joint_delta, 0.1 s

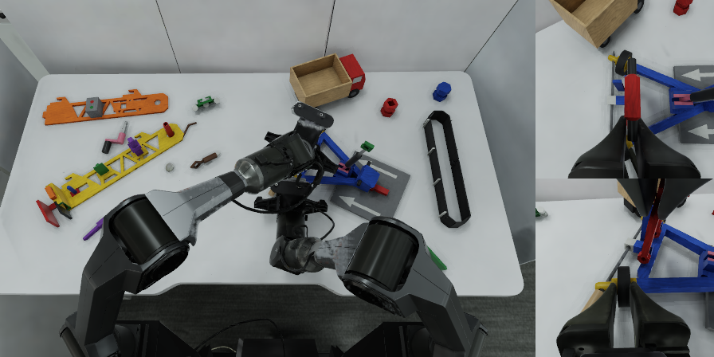R joints 62 127 -53 77 -53 -25, 341 -38 42, 86 -4 -50, -5 -100 -1, 14. L joints -49 123 -97 22 41 -34, 386 -69 115, 47 -19 -86, -46 -88 -5, 8. Camera 2 -3 847, 40 2 -92, 1 -100 -2

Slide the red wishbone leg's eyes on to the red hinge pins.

R500500500500500500486 L503506490496499507492
